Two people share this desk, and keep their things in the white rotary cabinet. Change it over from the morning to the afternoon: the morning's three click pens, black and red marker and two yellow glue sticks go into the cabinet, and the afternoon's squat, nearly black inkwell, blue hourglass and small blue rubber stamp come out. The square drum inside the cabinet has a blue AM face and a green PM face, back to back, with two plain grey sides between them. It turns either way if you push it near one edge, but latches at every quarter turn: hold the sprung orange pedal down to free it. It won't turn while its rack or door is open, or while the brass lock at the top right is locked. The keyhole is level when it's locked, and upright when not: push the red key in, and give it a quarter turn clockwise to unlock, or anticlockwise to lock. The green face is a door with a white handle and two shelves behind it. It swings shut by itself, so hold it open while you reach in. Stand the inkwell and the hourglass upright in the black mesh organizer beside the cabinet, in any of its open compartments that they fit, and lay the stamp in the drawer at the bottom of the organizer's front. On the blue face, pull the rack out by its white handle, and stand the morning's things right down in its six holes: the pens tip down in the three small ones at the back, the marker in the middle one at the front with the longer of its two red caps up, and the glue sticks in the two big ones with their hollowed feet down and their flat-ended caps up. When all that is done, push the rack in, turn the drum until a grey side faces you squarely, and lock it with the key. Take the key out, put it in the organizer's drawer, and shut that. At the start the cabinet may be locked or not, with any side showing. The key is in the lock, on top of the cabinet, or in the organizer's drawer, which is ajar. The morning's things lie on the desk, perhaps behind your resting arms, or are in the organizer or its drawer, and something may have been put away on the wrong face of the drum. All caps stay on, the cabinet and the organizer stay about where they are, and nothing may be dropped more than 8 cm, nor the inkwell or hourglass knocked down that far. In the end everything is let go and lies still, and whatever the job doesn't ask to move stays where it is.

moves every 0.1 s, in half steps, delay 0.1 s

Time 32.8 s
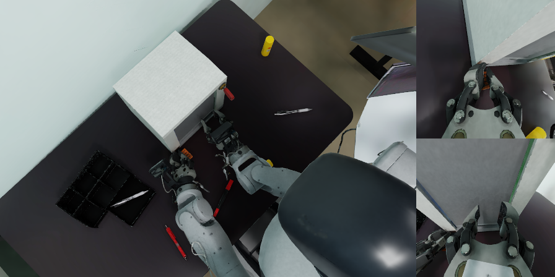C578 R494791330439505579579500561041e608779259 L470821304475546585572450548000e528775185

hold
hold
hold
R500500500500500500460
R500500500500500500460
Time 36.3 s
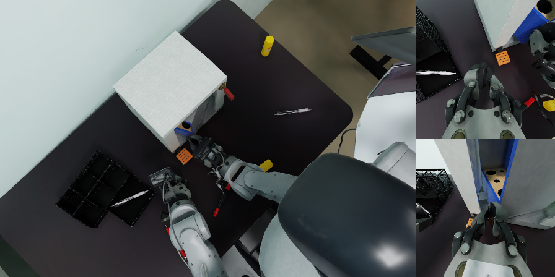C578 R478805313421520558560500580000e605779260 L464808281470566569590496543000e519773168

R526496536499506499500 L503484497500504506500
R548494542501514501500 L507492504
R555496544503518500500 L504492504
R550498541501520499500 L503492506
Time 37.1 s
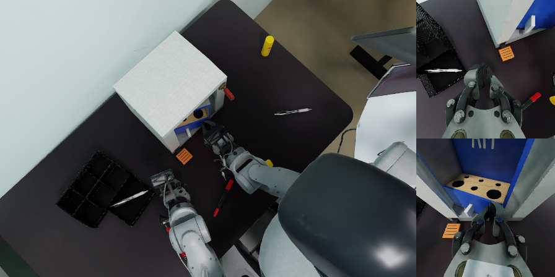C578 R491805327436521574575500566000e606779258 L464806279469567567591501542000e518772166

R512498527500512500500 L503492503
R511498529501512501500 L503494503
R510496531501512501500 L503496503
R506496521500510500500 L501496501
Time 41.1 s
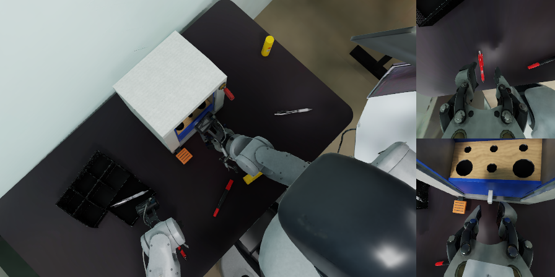C578 R492809320440567544564507577034e602779264 L465816236498600505585499553035e474749155

R486506511497498500500 L491508464483498494500e460458505
R487504510 L489506471487496495500
R491500508 L492504483492498497500
R490500507 L495500491e482476504
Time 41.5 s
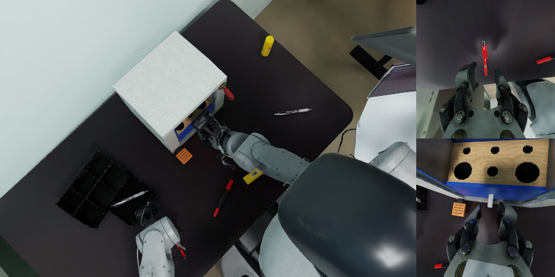C578 R490811322440568542563508577034e600779265 L465817231503600495584500554035e468743156

R488502508 L494500497e479472501
R488504511 L492500497
R488504511 L494500497
R488502511 L494500497
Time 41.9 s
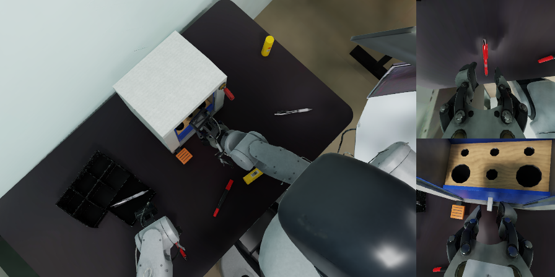C578 R489812323440568542563508577034e598779266 L465818230504600494584500554035e465740157

R487502510 L496500498e482474504
R491500505 L496500498e482474504
R496496504 L489498497
R496492504 L494498500
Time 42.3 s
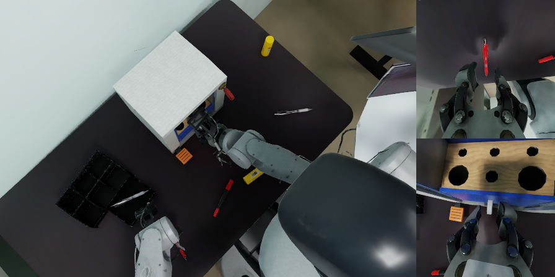C578 R488813324440568542563508577034e597779267 L465818230504600494584500554035e464737157

R496492504 L496500498
R496492504 L496500498
R496492504 L496500498
R496492504 L496500498
R496494504 L496500498
R496494504 L496500498
R496492504
R496492504
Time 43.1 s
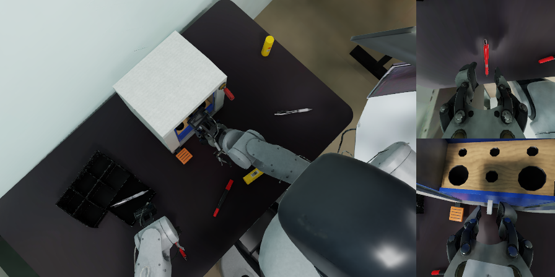C578 R488813324440568542563508577034e597779267 L464817230503600494584501555035e463737157

R496494504
R496494504
R496492504500498500465
R496492504500498500465
R496492504501500501478
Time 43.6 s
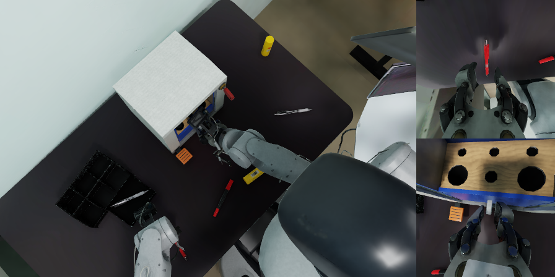C578 R487813324440569541563508577017e597779267 L464817230503600494584501555035e463737157

R497494503501500501489
R497494503501500501489
R497494503501500501489
R503494497 L500526500
R509494492 L500554503500498500500
R522494477 L506558500
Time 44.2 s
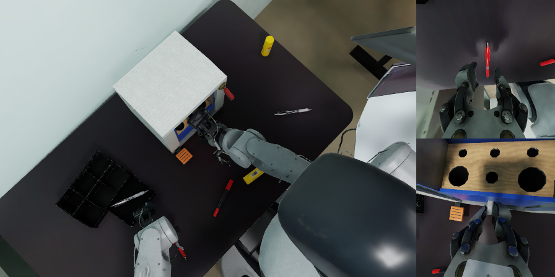C578 R488813324440569541563508578012e598779267 L463821230503600494583501555035e464737158

R533496466 L507546499e500508511
R538496459 L504538499e495500510
R539496457 L503532500
R536496460 L501518501
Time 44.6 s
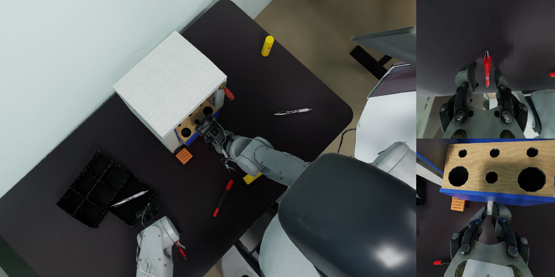C578 R494813317440569542563508577012e604779262 L464830230503600494583501556035e464740160

R531496465 L504506502
R523496472
R513496482 L504500502
R510496485 L504500502e490488504
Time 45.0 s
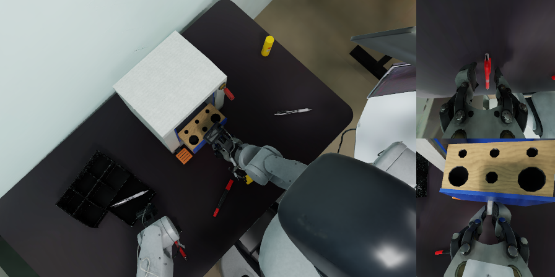C578 R500813312440569542563508577012e611778258 L464831230503600494583501556035e464740160

R510496485 Le489486505
R510496485
R509496486
R509496486
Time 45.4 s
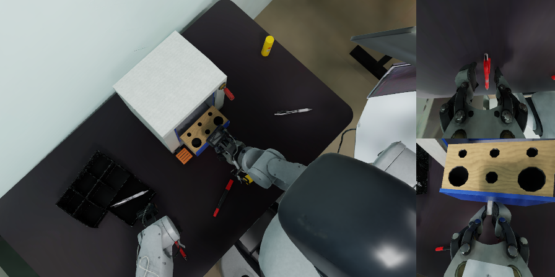C578 R502813309440569542563508577012e614778257 L464831230503600494583501556035e463739161

R507496485
R507496485
R506496489
R502496493 Le493490504
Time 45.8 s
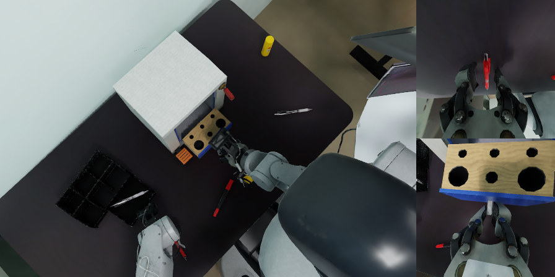C578 R504813308441568542563507577012e616777256 L464831230503600494583501556035e463738161

R499496496 Le493490504
R497496497
R497496497
R497496497
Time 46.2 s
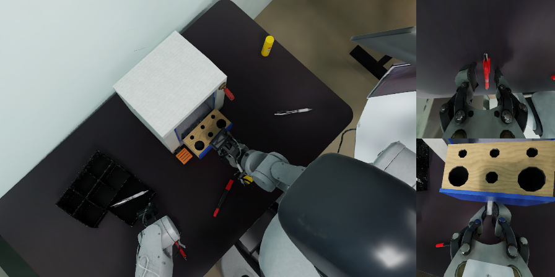C578 R505813307441569542563507577012e616777255 L464831230503600494583501555035e462737162

R499496496
R499496496
R497496497
R497496497
R497496497
R497496497
R497496497
R497496497
R497496497501500501519 L500500500500500500494
R496498498501500501519 L500500500500500500494
R500500500500500500515 L500500500500500500488
R504506504 L500500500500500500488
R504506504 L500500500500500500488
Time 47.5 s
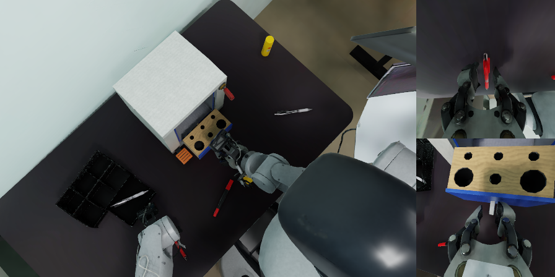C578 R504812306439567542562508578029e616777255 L464831230503600494583501555024e462737162

R504506504 L500500500500500500488
R504506504 L500500500500500500490
R504506504 L500500500500500500492
R504506504 L500500500500500500494
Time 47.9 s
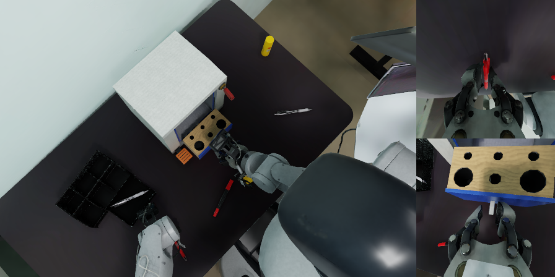C578 R504812306439567542562508578029e616777255 L464831230503600494583501555009e462737162

R503504503 L500500500500500500495
L500500500500500500495
L500500500500500500504
R516470502500498497500 L501468507504502502500
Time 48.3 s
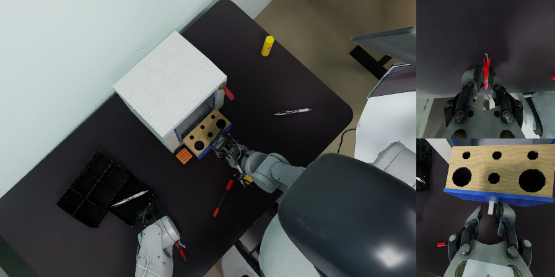C578 R504812307439568542562508578029e617777256 L464831230503600494583501555009e462737161

R530438502499496496500 L503434511506504503500
R545452518499488493500 L505438526514508506500
R557492531499482487500 L509458538520512509500
R568514546499484484500 L515472536518514508500
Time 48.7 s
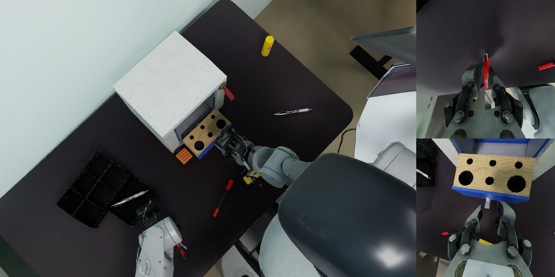C578 R508804307439570537559507581029e619777257 L465822233501600499585500553009e461733159

R567514544499484484500 L515474536518512508500
R570514544499484484500 L513474537521512508500
R570514544499484484500 L515474539521512508500
R546510531500490489500 L509484521513508505500
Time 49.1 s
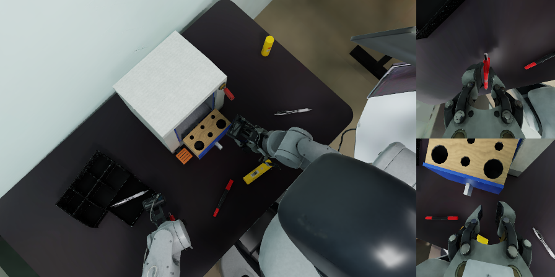C578 R523807315443578527547503588029e627776266 L468816242495599515590498544009e461732157

R543510531502490490500 L511484523513508505500
R554514531499484487500 L512480533518508508500
R571516546500484483500 L516474540522510506500
R546510531500490489500 L509484521513506502500
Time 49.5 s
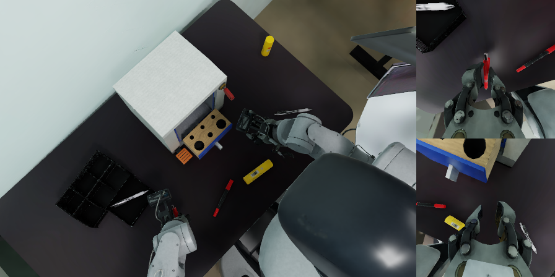C578 R532809321447582520537501593029e633774273 L470812248492596527592497538009e461731156

R544512530500490489500 L508484523513506505500
R554516531498484486500e541476555 L513478534520508506500
R568516546498484483500e549466566 L517474539522510506500
R549512534502490487500 L509486521513504505500
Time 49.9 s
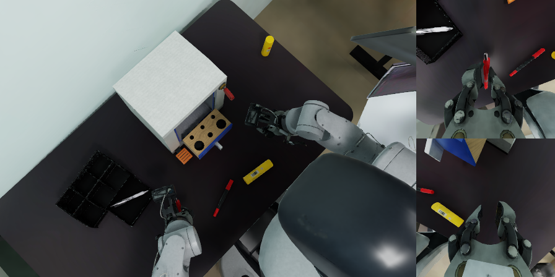C578 R542812327452587513528501596029e639771280 L472808255490591540594496533009e462731155

R547510535503490489500 L511484523514504503500
R556514533498484486500 L513476534521506505500
R570518544499484482500e545450565 L516474540522506506500
R543510531500490489500e539452559 L511486523513504505500
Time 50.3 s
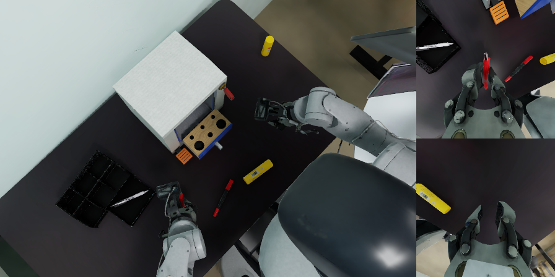C578 R550813332458590509519500598029e644767287 L474804260489586550595495529009e463731154

R544510530500490489500 L517480533518504505500
R547512527497486489500 L521466552528506506500
R539510527499492490500 L522476537521506502500
R535508522500494492500e523456539 L520478536521504505500
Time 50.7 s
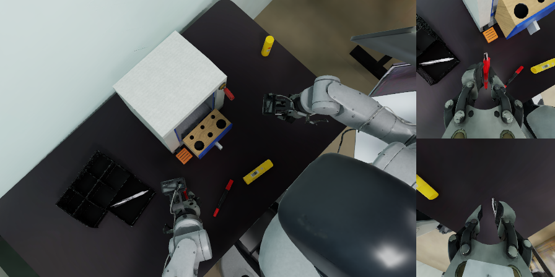C578 R560815338464593504509500600029e651758297 L477798269487575564597495525009e464734154

R536510521500490492500e526448545 L523468550528502506500
R536510518500492489500 L524476540523504503500
R518506508500498494500 L522476540521502505500
R506504500 L523468550528500506500
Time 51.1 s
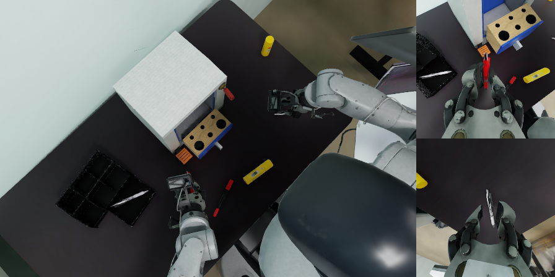C578 R565816342468595502505500600029e654752303 L480792278485563577597495523009e465737155

R503502500e509476519 L522476540523500503500
Re508472523 L520480539518498505500e521540516
R506502500 L520470553525498506500e525550523
R504504499 L520472547524498505500
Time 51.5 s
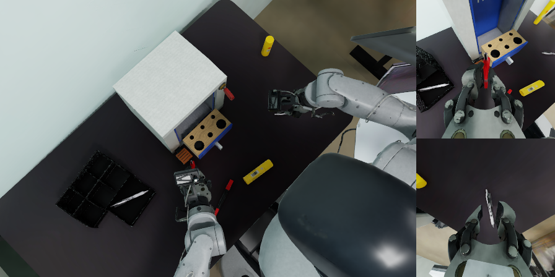C578 R565816342468595502505499600029e655749305 L484786287482547586597496522009e468744159

R503504497 L516474543521496508500
R503502497 L521468552524496508500
Re505482514 L524470549521496505500
Re504480516 L521470549521494508500
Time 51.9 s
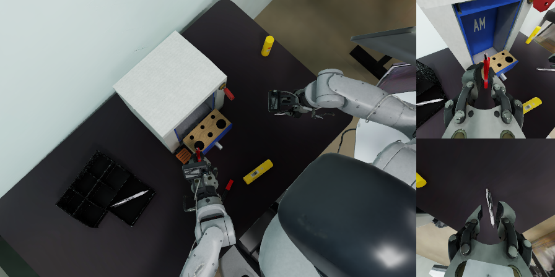C578 R565817342468595502505499600029e655748306 L488779297477531592597497525009e472752165

R506502500 L523464556524494511500
L525468556521494508500e545550545
L517476556517494506500e548546545
L509488550513494505500
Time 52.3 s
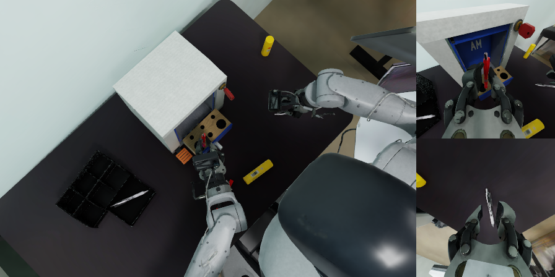C578 R565817342469595502505499600029e656746307 L492771308472514595596500529009e478760174

L503490544510496505500
L501492530507498502500
Re501490510 L498500524e525516515
Re501488510 L495506524e527516513
